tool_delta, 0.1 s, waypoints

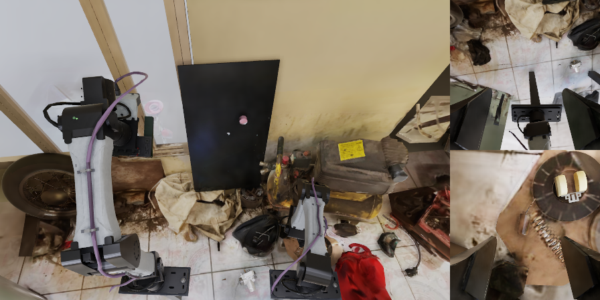R 392 1297 383, 69 70 17, 21 4 -98, 80. L -247 600 394, 3 88 48, 100 0 -5, 87. Camera 1379, 0 83 56, 100 0 0

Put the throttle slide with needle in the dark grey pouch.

R488505511494502498499 L500500500
